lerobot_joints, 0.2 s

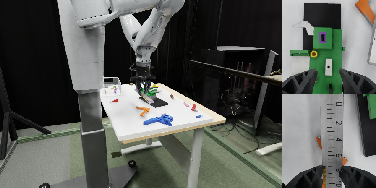R joints 13 -85 -40 -106 101 47 -5, 278 26 98, -1 1 -100, 100 -1 -1, 26. L joints -37 -58 78 -112 -78 11 -16, 352 177 117, 6 -26 -96, -98 -20 -1, 31. Camera -75 -883 422, 33 89 -32, 94 -35 0
{"right_j1.pos": 13.3, "right_j2.pos": -85.3, "right_j3.pos": -40.5, "right_j4.pos": -106.2, "right_j5.pos": 101.0, "right_j6.pos": 47.3, "right_j7.pos": -4.9, "right_grip.pos": 33, "left_j1.pos": -36.9, "left_j2.pos": -57.6, "left_j3.pos": 78.0, "left_j4.pos": -111.9, "left_j5.pos": -78.2, "left_j6.pos": 10.7, "left_j7.pos": -15.7, "left_grip.pos": 39}

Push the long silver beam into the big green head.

{"right_j1.pos": 16.5, "right_j2.pos": -84.2, "right_j3.pos": -46.3, "right_j4.pos": -98.8, "right_j5.pos": 84.7, "right_j6.pos": 41.7, "right_j7.pos": 13.9, "right_grip.pos": 0, "left_j1.pos": -35.3, "left_j2.pos": -58.2, "left_j3.pos": 77.4, "left_j4.pos": -110.7, "left_j5.pos": -78.0, "left_j6.pos": 10.3, "left_j7.pos": -15.7, "left_grip.pos": 37}
